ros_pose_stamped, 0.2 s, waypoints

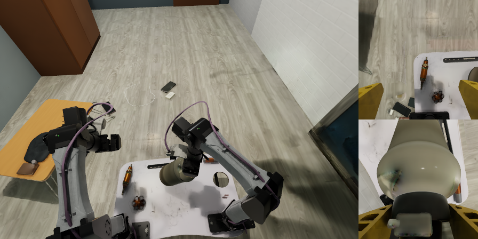R 190 -73 223, -1 8 -100, 95 -31 -4, 64. L 276 273 296, 43 -2 -90, 1 -100 2, 94. Camera -92 -10 881, 62 -4 -78, -9 -100 -2
right_pose: {position: {x: 0.1898, y: -0.0728, z: 0.2234}, orientation: {x: -0.808, y: -0.587, z: -0.017, w: 0.035}}
right_gripper: {position: 0.0638}
left_pose: {position: {x: 0.2762, y: 0.2732, z: 0.2961}, orientation: {x: 0.975, y: 0.008, z: 0.222, w: 0.010}}
left_gripper: {position: 0.0944}

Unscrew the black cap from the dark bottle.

right_pose: {position: {x: 0.1943, y: -0.0665, z: 0.2338}, orientation: {x: -0.804, y: -0.591, z: -0.047, w: 0.041}}
right_gripper: {position: 0.0227}
